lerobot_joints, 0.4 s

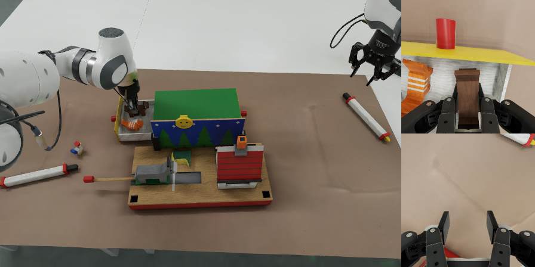R joints -1 13 -9 -88 3 100 36, 626 -495 263, -1 0 -100, -71 -70 1, 51. L joints 2 27 -22 -100 12 125 -120, 644 268 48, 0 0 -100, 98 18 0, 28. Camera -2 -10 827, 57 2 -82, 4 -100 0
{"right_j1.pos": -1.4, "right_j2.pos": 12.6, "right_j3.pos": -9.3, "right_j4.pos": -87.8, "right_j5.pos": 2.7, "right_j6.pos": 100.4, "right_j7.pos": 36.4, "right_grip.pos": 58, "left_j1.pos": 2.4, "left_j2.pos": 27.2, "left_j3.pos": -21.5, "left_j4.pos": -99.8, "left_j5.pos": 11.6, "left_j6.pos": 125.5, "left_j7.pos": -119.9, "left_grip.pos": 31}

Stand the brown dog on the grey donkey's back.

{"right_j1.pos": -1.4, "right_j2.pos": 12.6, "right_j3.pos": -9.3, "right_j4.pos": -87.8, "right_j5.pos": 2.7, "right_j6.pos": 100.4, "right_j7.pos": 36.4, "right_grip.pos": 58, "left_j1.pos": 2.8, "left_j2.pos": 24.5, "left_j3.pos": -22.3, "left_j4.pos": -98.6, "left_j5.pos": 10.3, "left_j6.pos": 121.7, "left_j7.pos": -119.2, "left_grip.pos": 0}
